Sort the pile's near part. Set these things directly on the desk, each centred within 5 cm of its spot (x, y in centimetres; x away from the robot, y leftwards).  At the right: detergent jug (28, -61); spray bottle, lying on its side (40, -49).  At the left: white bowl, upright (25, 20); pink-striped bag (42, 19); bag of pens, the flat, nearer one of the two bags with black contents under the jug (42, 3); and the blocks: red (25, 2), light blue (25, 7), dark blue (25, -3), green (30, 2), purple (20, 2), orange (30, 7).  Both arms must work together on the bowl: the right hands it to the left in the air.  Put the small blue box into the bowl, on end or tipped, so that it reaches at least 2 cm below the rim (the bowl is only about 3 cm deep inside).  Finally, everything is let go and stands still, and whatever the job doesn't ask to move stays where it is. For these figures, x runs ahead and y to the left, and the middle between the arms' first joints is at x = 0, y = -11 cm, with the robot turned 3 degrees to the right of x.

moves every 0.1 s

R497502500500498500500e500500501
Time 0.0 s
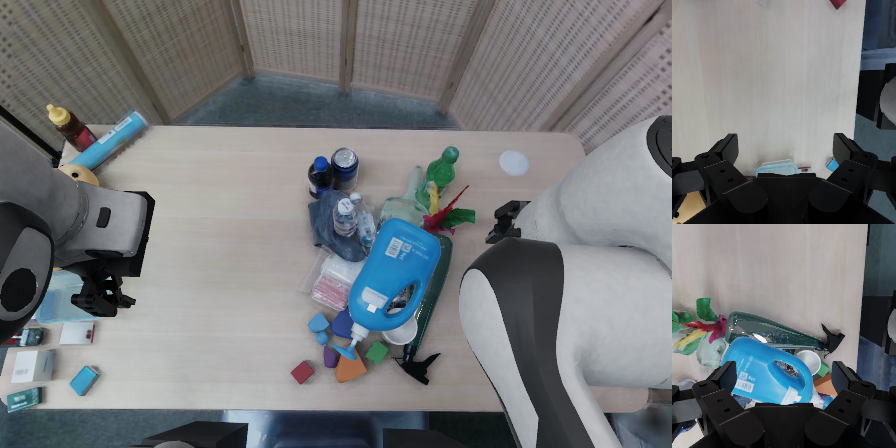C569 R559632283502600503497503400085e554550162 L433637284502600498499498400085e430549168

R489507501499493500500e500499503
R477515501499485501500e499497506
R463525500498477502500e499495510
R450536497497470503500e499493514
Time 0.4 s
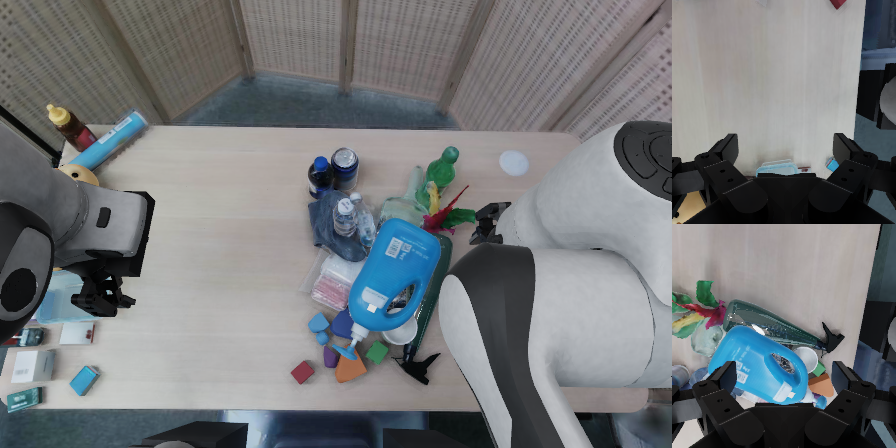C569 R553634283502600503512503401085e553549163 L433637284502600498499498400085e430549168

R442544493496464504500e499492518
R439549489495460504500e499491521
R439552484495458504500e498491522
R441553479495457504500e497491523
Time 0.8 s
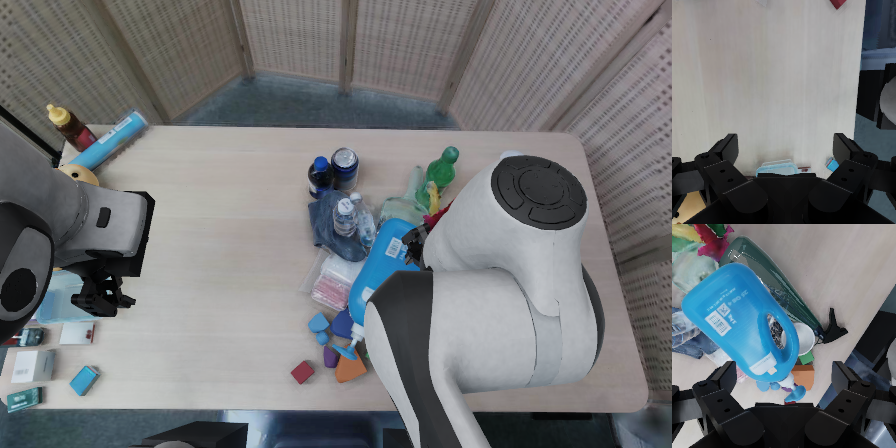C569 R536647279498600500550500413085e553548167 L433637284502600498499498400085e430549168

R446552475495457505500e497492522
R452549473496460505500e497492521
R460545473496464504500e497493519
R467539474497469504500e497494517
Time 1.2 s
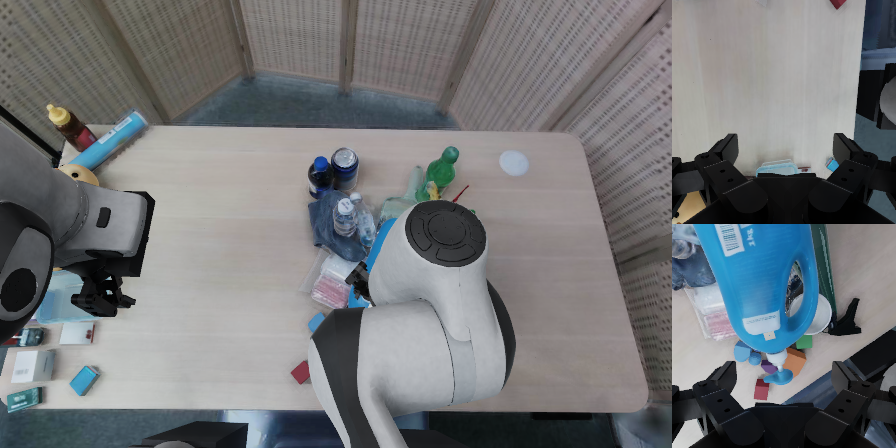C569 R522661272496600495580500440085e552546172 L433637284502600498499498400085e430549168

R475532478497475503500e497495514
R483523484498482503500e498496511
R490514491498489502500e499497508
R494508495499494502500
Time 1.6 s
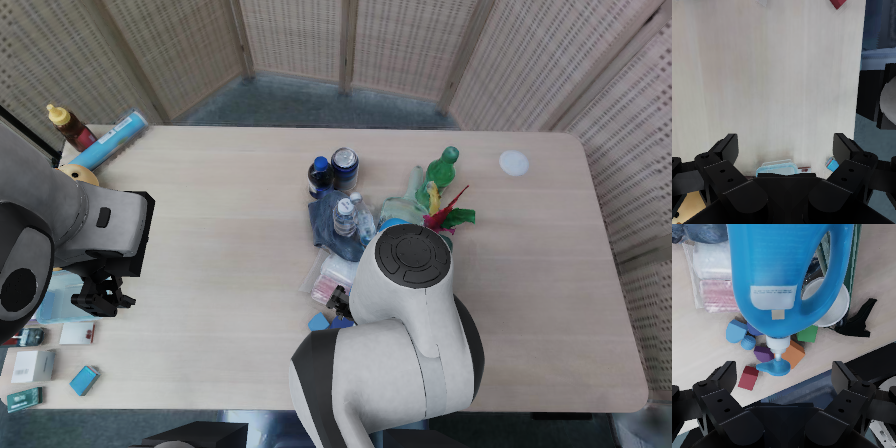C569 R518666267497600492589499455085e551545174 L433637284502600498499498400085e430549168

R495506497499497502500
R495505498
R496505498
R496505497
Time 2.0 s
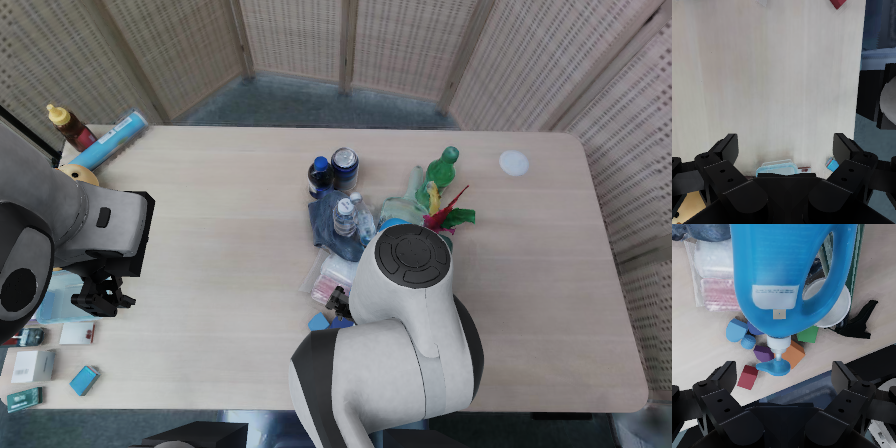C569 R518666267497600492590500456085e551545174 L433637284502600498499498400085e430549168

R496505497
R496505497
R496505497
R496505497
R496505498
R497504498
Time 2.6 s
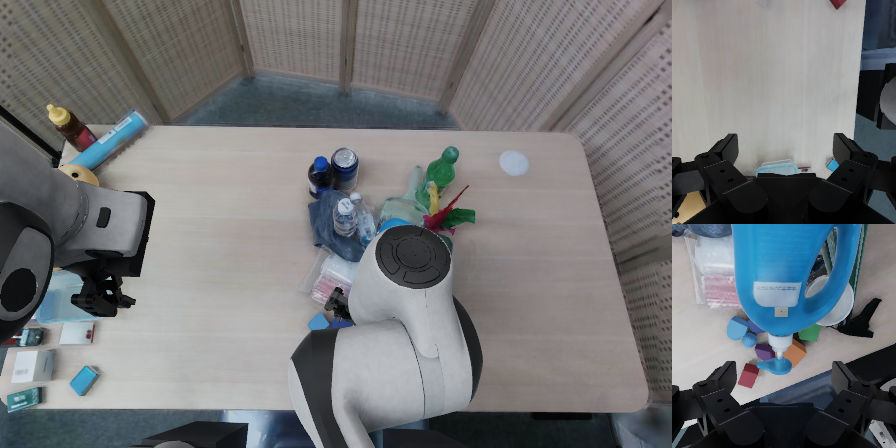C569 R517667267495600492590500456085e551545175 L433637284502600498499498400085e430549168

R498502499
hold
hold
hold
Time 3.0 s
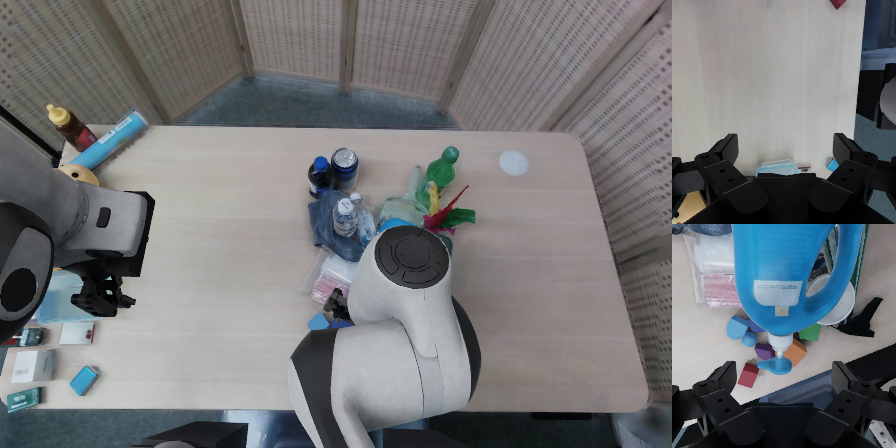C569 R517668267495600491590500457085e551545176 L433637284502600498499498400085e430549168

R499510500500500500461
R498521500500500500461
R498533500500500500464
R499541499499499500473
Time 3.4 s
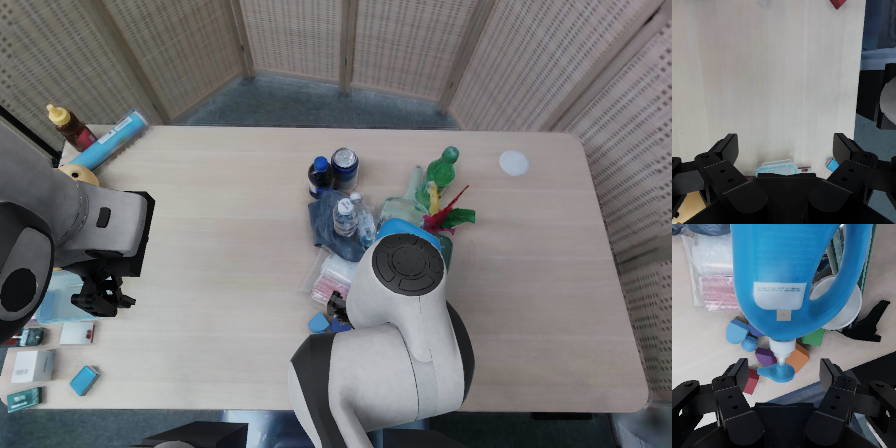C569 R517673267495600493590501457060e550544180 L433637284502600498499498400085e430549168

R499539499498499500482
R499535499498500500491
R498528500
R498523501
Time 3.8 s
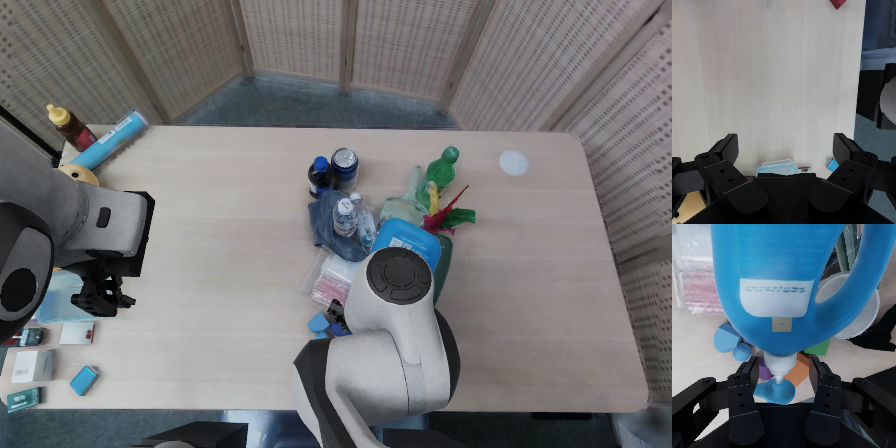C569 R516683266496600492590501457046e548542190 L433637284502600498499498400085e430549168

R499515502
R499508502
R500503502
R500500503
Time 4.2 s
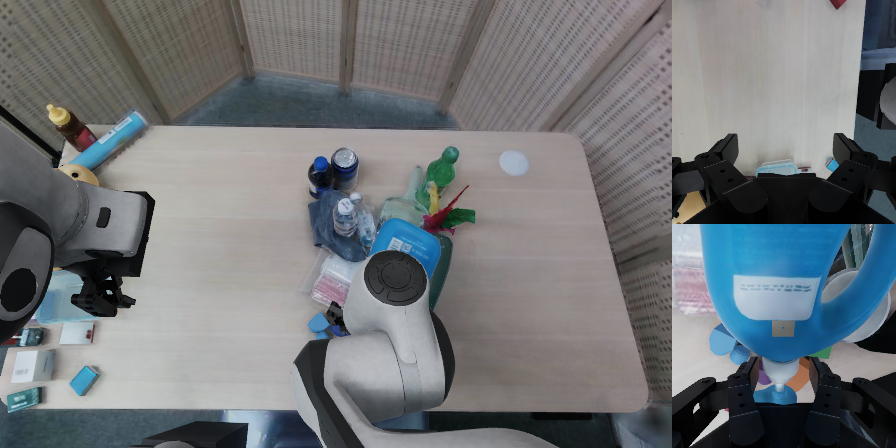C569 R516686266495600491590500457046e548542195 L433637284502600498499498400085e430549168

R500499503500500500460
R500499503500500500460
R500499503500501500460
R500499503500501500465
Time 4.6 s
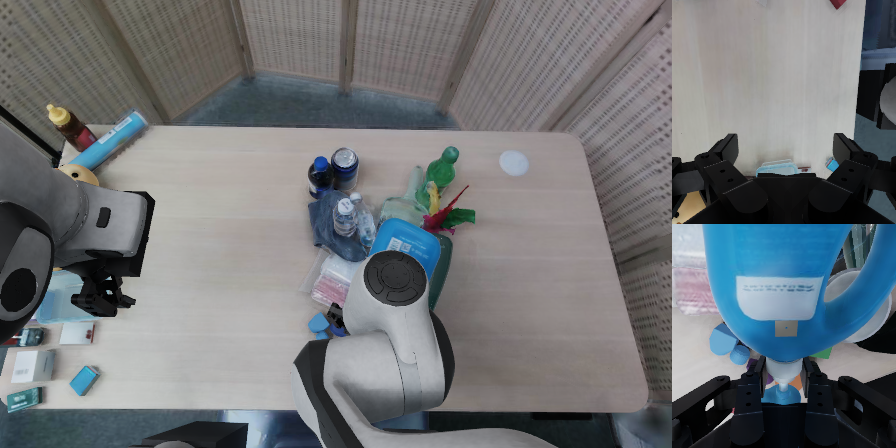C569 R516686266495600491591500457030e548542195 L433637284502600498499498400085e430549168

R501499503500501500470
R501499503500501500470
R501499503500501500470
R501499503
R501499503
R501499503
R500499503
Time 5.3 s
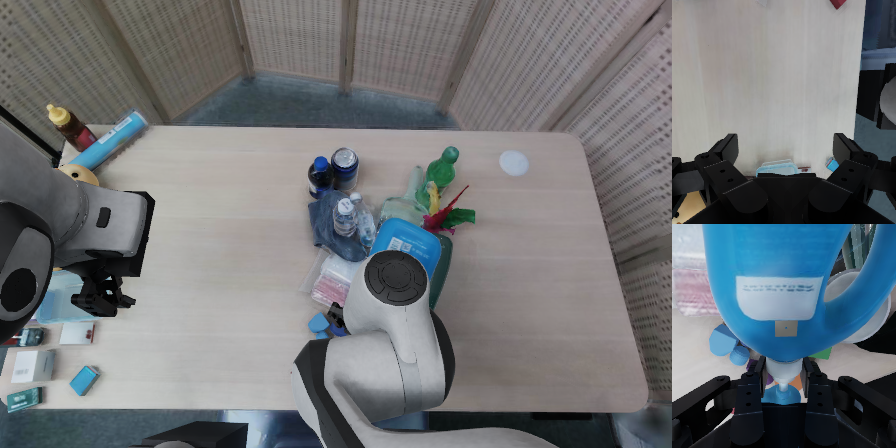C569 R516686266495600491590500457030e548542195 L433637284502600498499498400085e430549168

R499490499
R499481496
R499470494
R499462493
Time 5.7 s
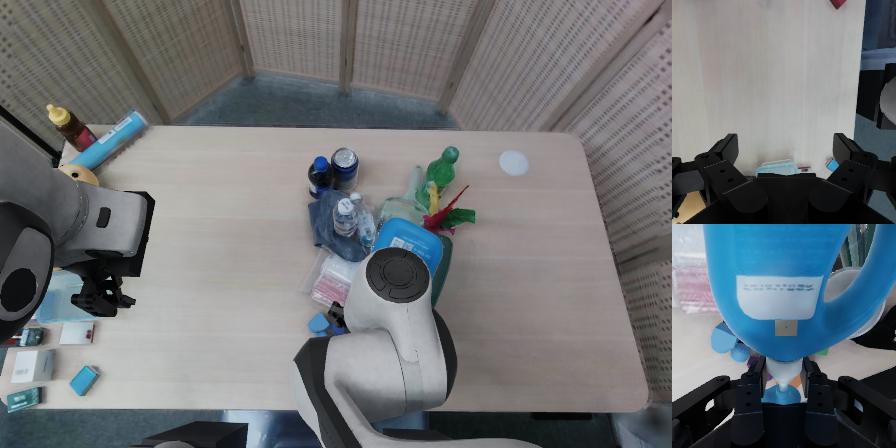C569 R516683266495599491590500456030e548542191 L433637284502600498499498400085e430549168

R500456494
R501454494
R501458494
R501463494
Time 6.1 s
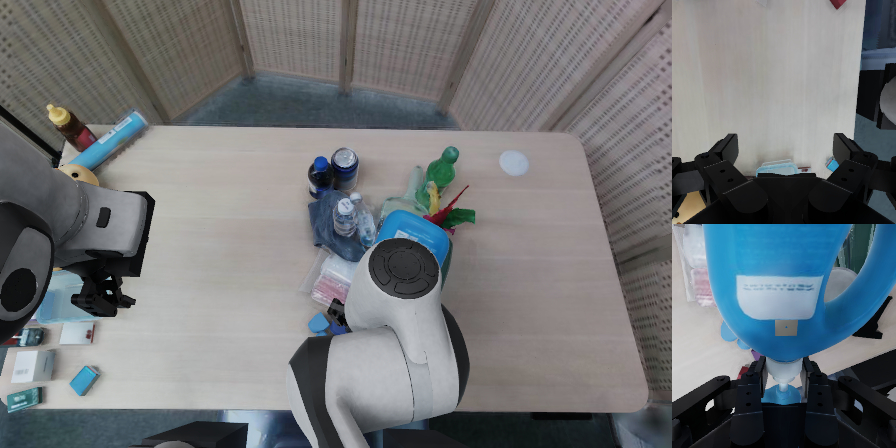C569 R516673265496600491590500457030e549544179 L433637284502600498499498400085e430549168

R501474494
R500483495
R500489495
R500493495
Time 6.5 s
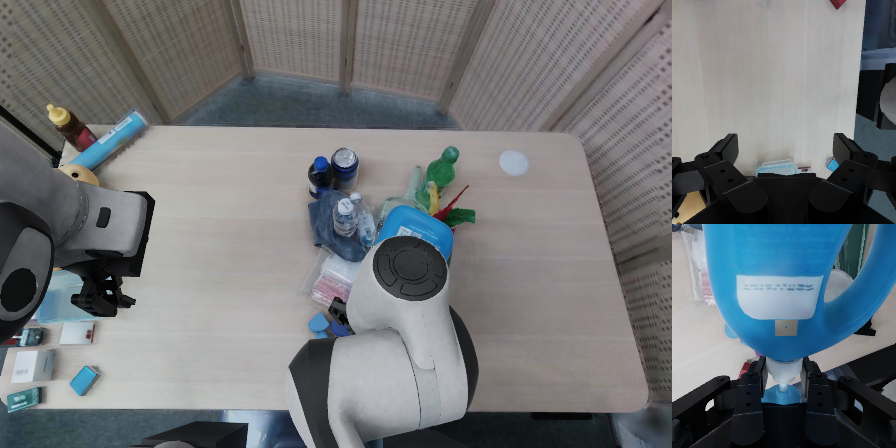C569 R517669265495600493590501457030e550545173 L433637284502600498499498400085e430549168

R500494495
R500494495
R499494495
R499494495
R499494496
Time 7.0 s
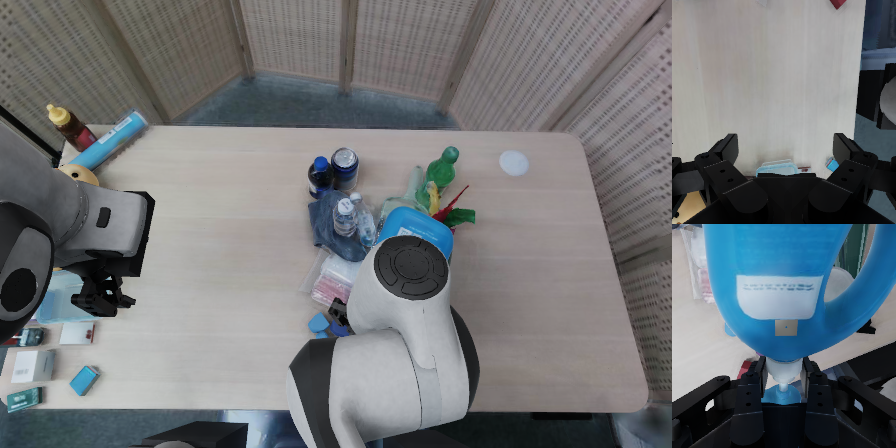C569 R517669265495600492590501457030e551545173 L433637284502600498499498400085e430549168

R500495497
R500495497
R500495497
R500495497
R500495497
R500495497
R500496498
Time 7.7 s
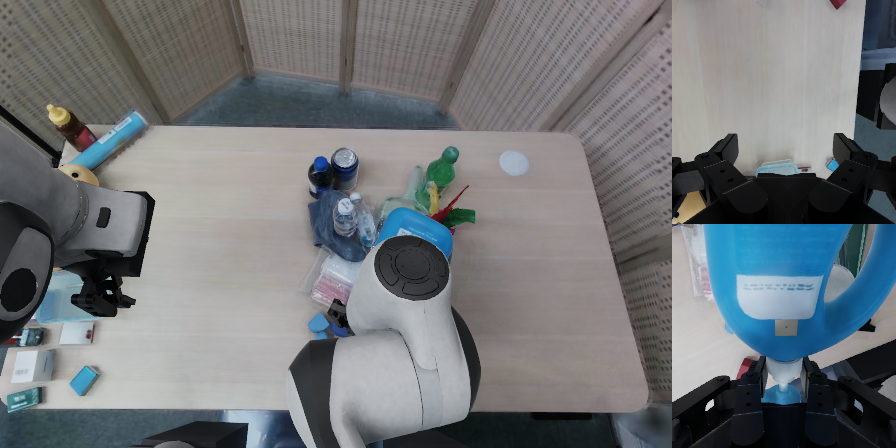C569 R516668264495599491590501457030e551546172 L433637284502600498499498400085e430549168

R501497499
R502499500
R502500500
R502501500
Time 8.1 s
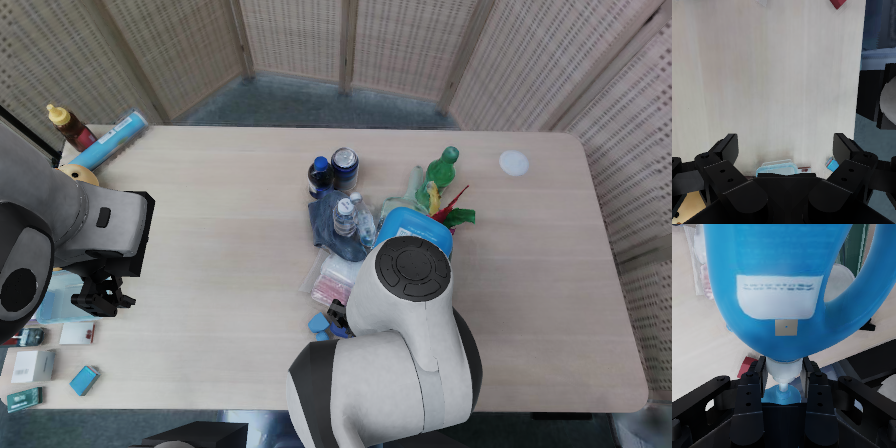C569 R516667264494599492590501457030e552546172 L433637284502600498499498400085e430549168

R502501500
R502501500
R502501500
R502501500
R502501500
R514500500499499500490
R526500501
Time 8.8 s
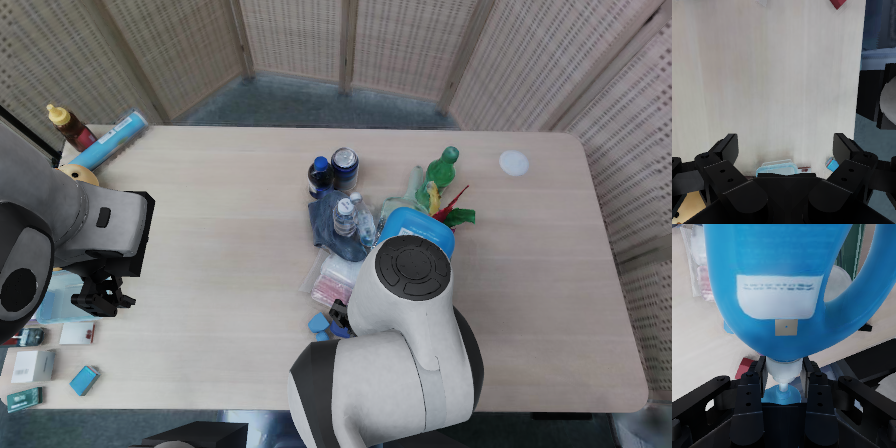C569 R518667264495599491590500457030e552546171 L433637284502600498499498400085e430549168

R546500501499497501490
R561500502499495501490
R572500501499495502490
R576500501499495502490
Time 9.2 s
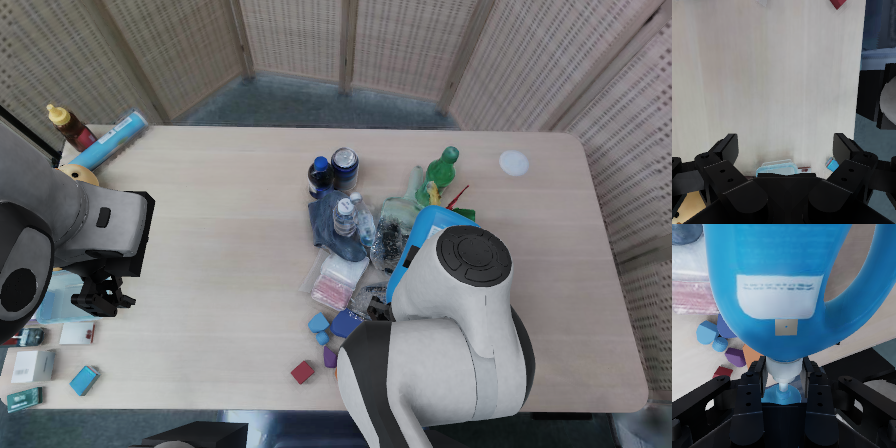C569 R534667265495599488591500459030e553547170 L433637284502600498499498400085e430549168

R576501499499494502490
R575503497499493502490
R574506495498493502490
R573509493498493502490
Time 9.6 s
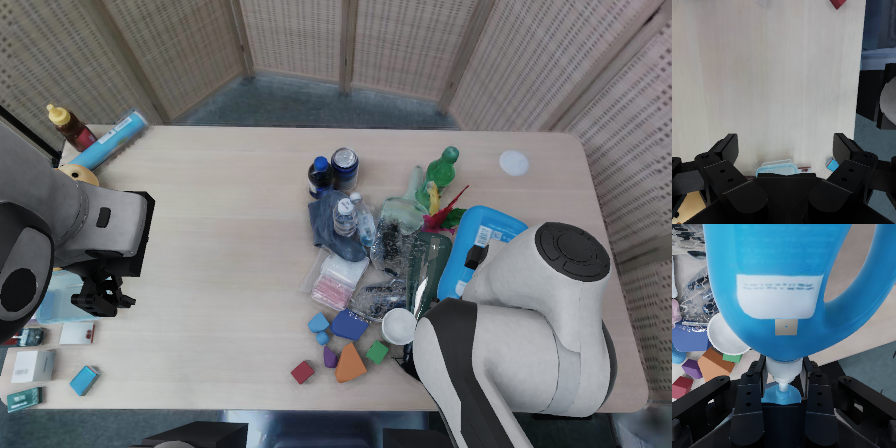C569 R557667264495599487593500463030e551547170 L433637284502600498499498400085e430549168

R571514490497493501490
R570518488497493501490
R568523487496493501490
R568526487497493500490
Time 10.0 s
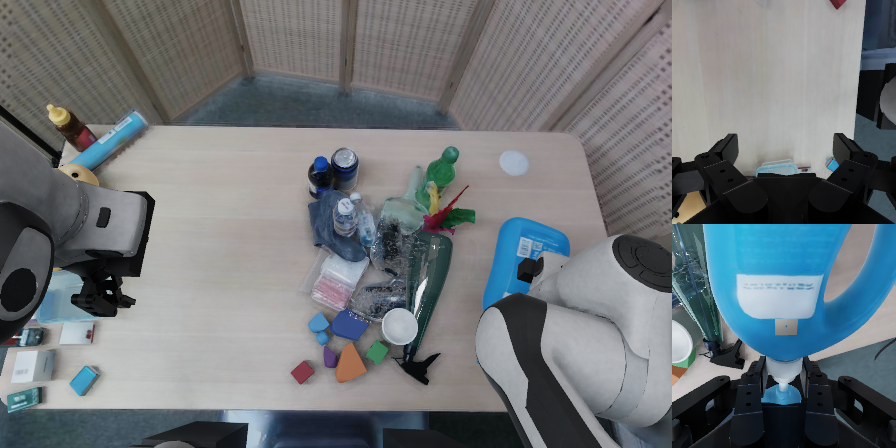C569 R578671259496598483594499467030e550545174 L433637284502600498499498400085e430549168

R567530486497493500490
R567532486497493500490
R564535486497493501490
R561538487496493501490
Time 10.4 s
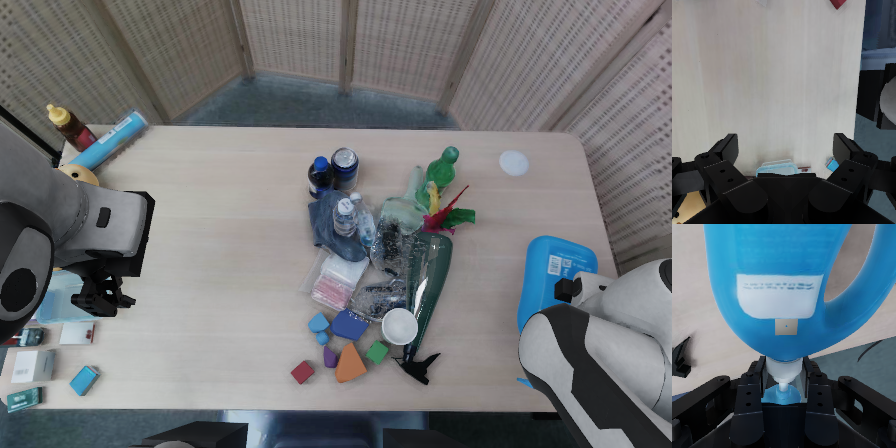C569 R596679253498598481596496472030e554542185 L433637284502600498499498400085e430549168

R551540490497494501490
R542543492497495501490
R532545495498496501490
R525547497499496501490
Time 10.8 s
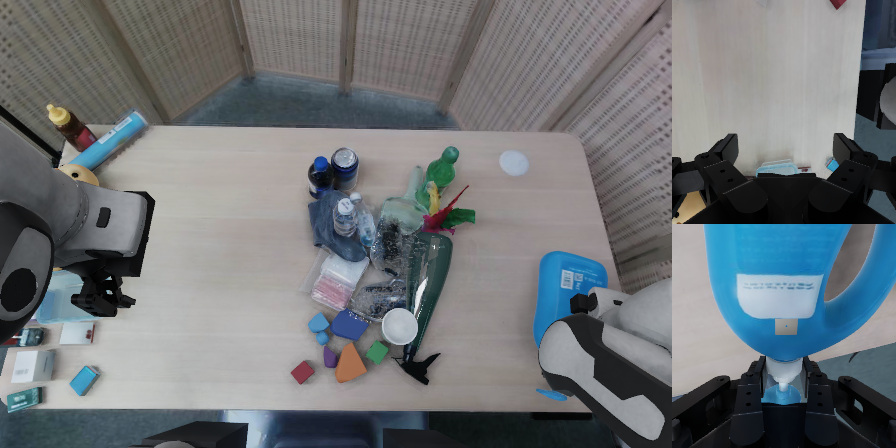C569 R607689249499598478596496474030e562541199 L433637284502600498499498400085e430549168

R518542499499497501490
R514536500500497501490
R511530502500497501490
R509526503
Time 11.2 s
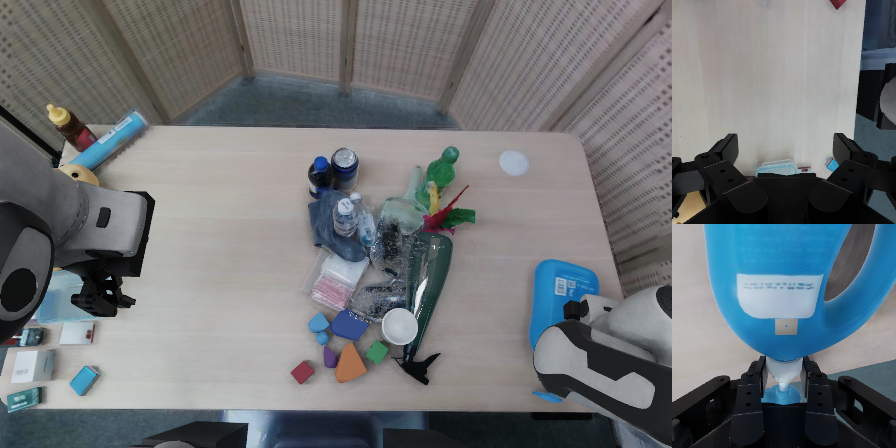C569 R610698248498597477597496475030e569543211 L433637284502600498499498400085e430549168

R508519504
R507513504
R507508503
R506506504
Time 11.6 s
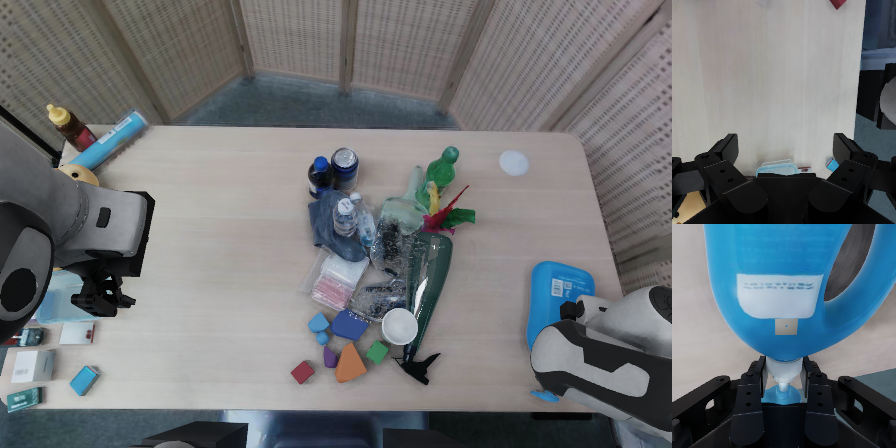C569 R610701249498597476597496475030e571544215 L433637284502600498499498400085e430549168

R505505503502498500516
R505505503502498500516
R505505503502498500516
R504505502501498501510
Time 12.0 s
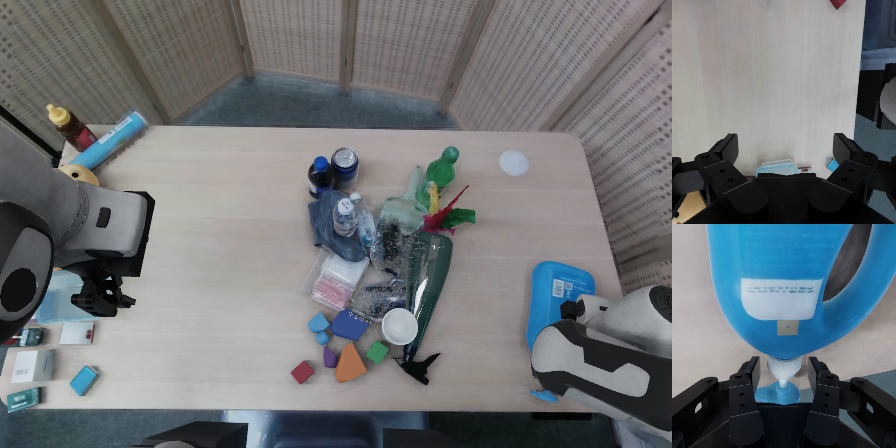C569 R611701249498597477597496475045e571544215 L433637284502600498499498400085e430549168

R504505501
R504505501
R504505501
R503505501
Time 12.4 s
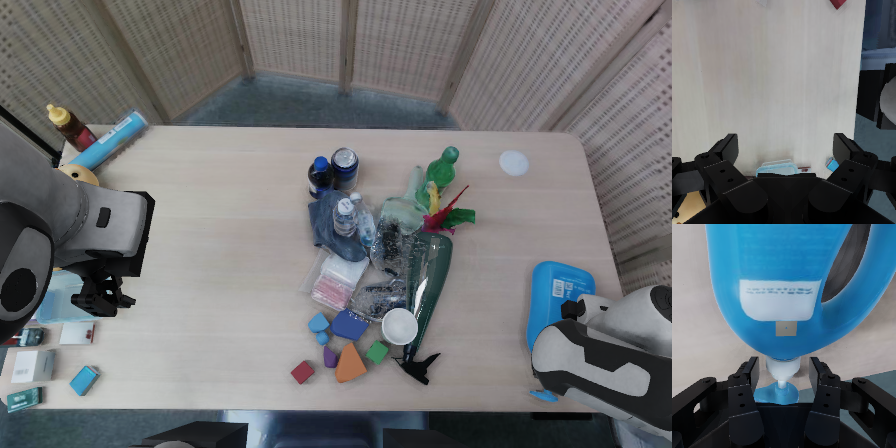C569 R611701249498597477597496476046e571544215 L433637284502600498499498400085e430549168

R503505501
R501505501
R500504502
R500504502
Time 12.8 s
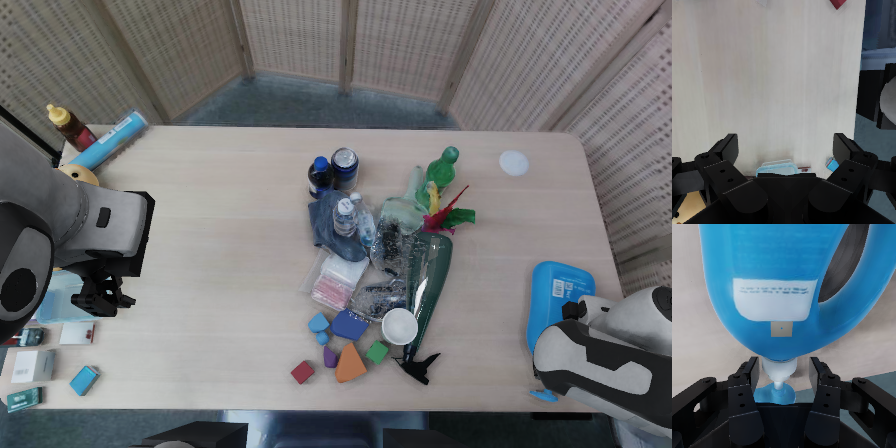C569 R612701249498597477597496476046e572544215 L433637284502600498499498400085e430549168

R500503503
R500503503
R500503503
R499503502
R499503502
R499502502
R499502502
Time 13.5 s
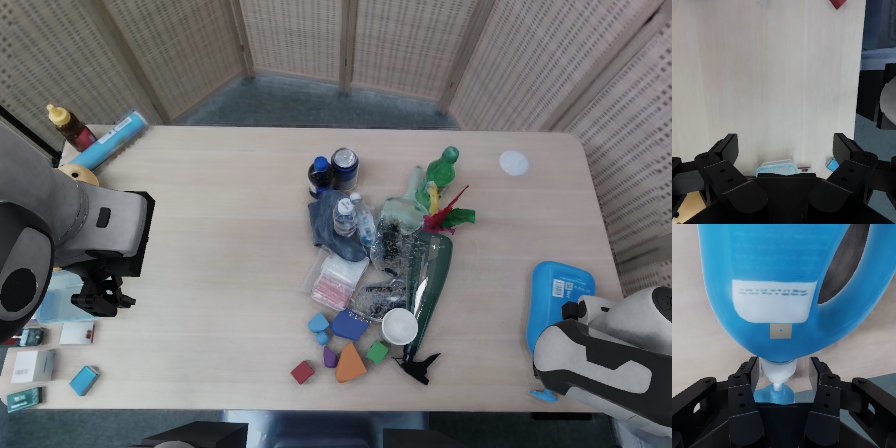C569 R612702249498597477597496477046e572544216 L433637284502600498499498400085e430549168

R499502502
R499502502
R499502502
R499502502
R499502502
R498501502
R498501501
hold
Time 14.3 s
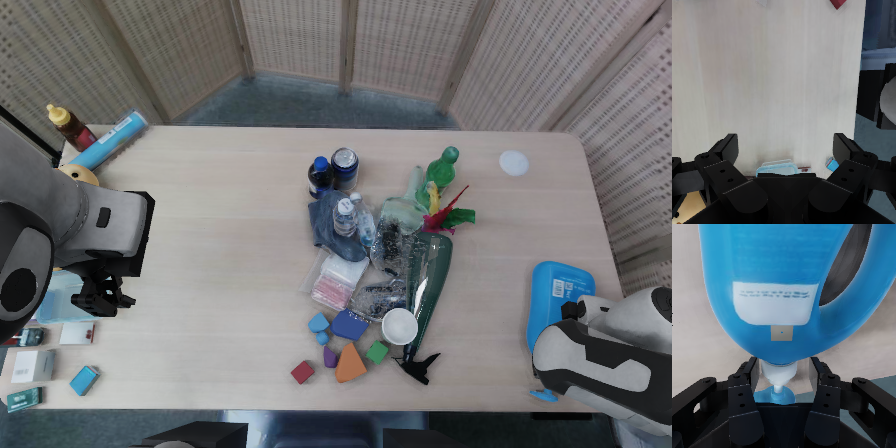C569 R612702249498597477597497477046e572544216 L433637284502600498499498400085e430549168

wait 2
R498488500
R496475499
R494455500
R492437500
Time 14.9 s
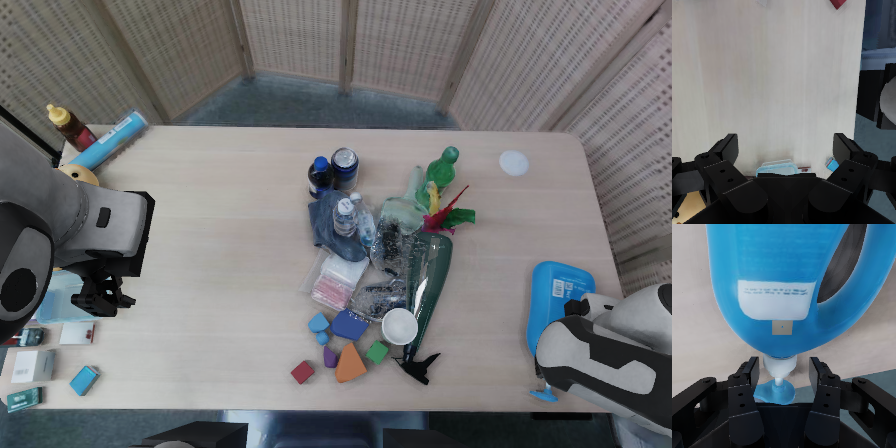C569 R612698249497597476597497477046e569543212 L433637284502600498499498400085e430549168

R481432506502501500531
R470434511504501500531
R450449520505500500529
R435464525505500501521
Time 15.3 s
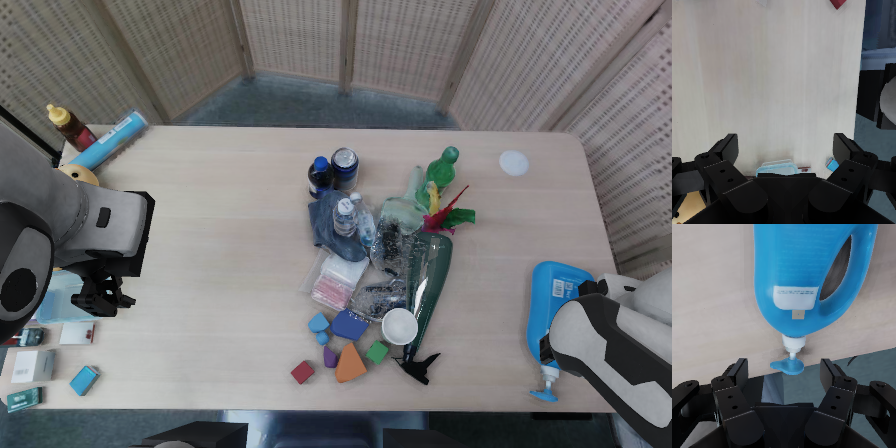C569 R606681256497598480597498477069e558541196 L433637284502600498499498400085e430549168

R423478528505500501512
R420486528504501501500
R420491528504502501500
R422493528503503500500
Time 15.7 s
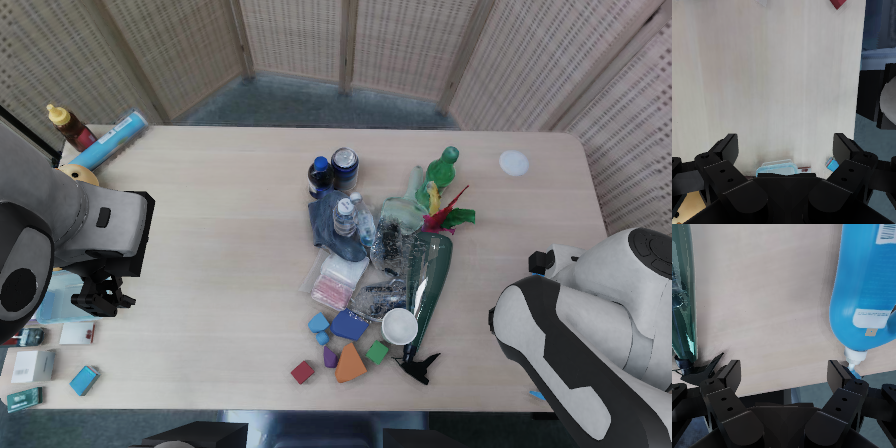C569 R583677267496599486598501478077e554542189 L433637284502600498499498400085e430549168

R425494529503503500500
R427495532503503499500
R434496532503503499500
R441498531502503499500
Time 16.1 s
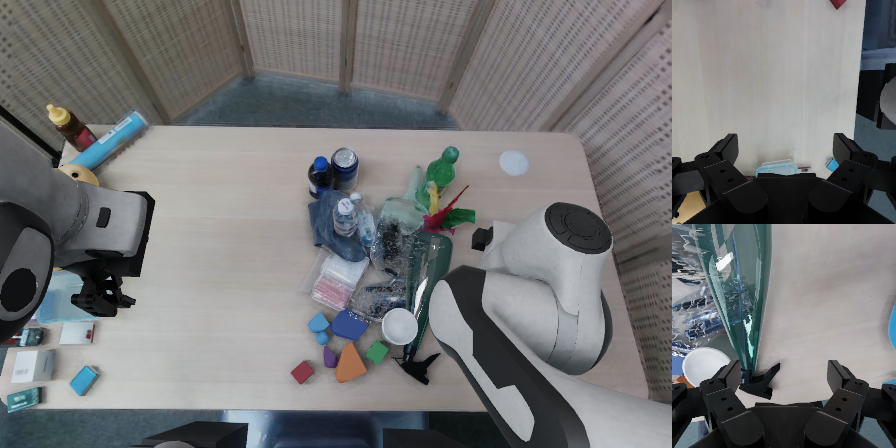C569 R562675277496599490598501478077e553542190 L433637284502600498499498400085e430549168

R455500524501503499500
R466502519500503499500
R480502511500503500500
R489502506499503500500
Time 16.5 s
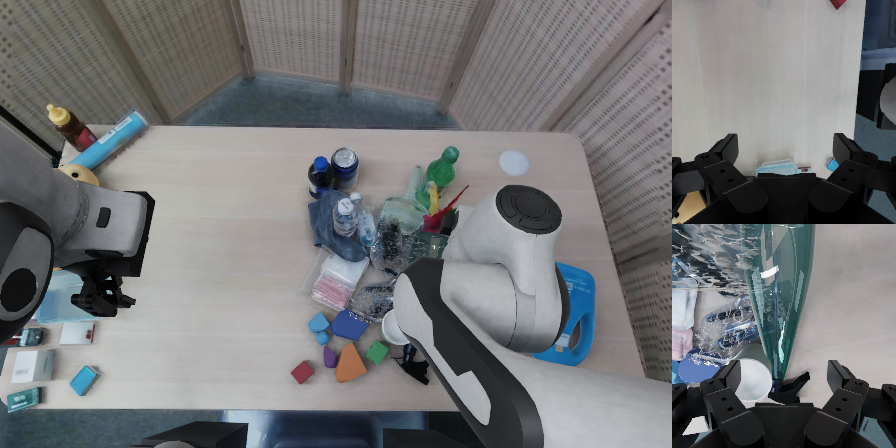C569 R552676282497600491598501478077e552541195 L433637284502600498499498400085e430549168

R495501502499503500500
R497500500500503499500
R497499499
R497499499
R497499499
R497499499
R497499498
R497499498
R497499498
R497499498
